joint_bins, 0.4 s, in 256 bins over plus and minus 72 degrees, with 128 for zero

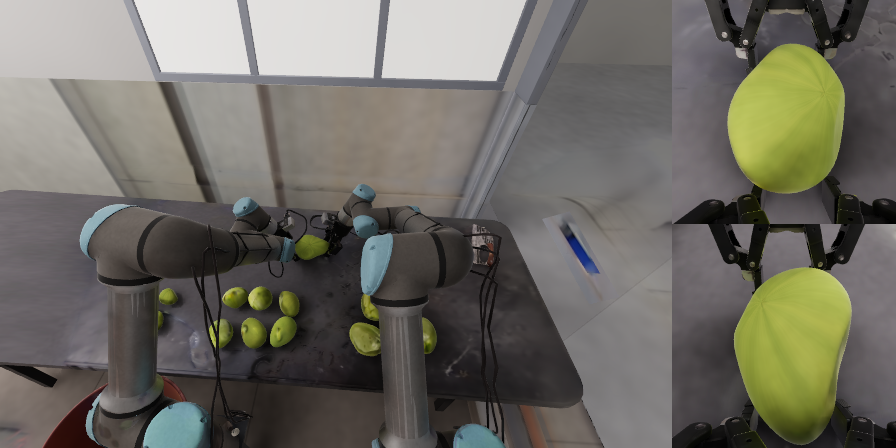R joints 99 -45 77 -120 -62 86, 672 65 15, -11 45 -89, 97 22 -1, 64. L joints 77 -57 104 -151 -115 -119, 639 181 16, 10 -46 -88, -97 -23 0, 50. Camera -102 -17 949, 70 4 -71, 6 -100 1

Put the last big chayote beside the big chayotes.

129 128 128 128 128 129 186 127 128 128 128 128 127 146
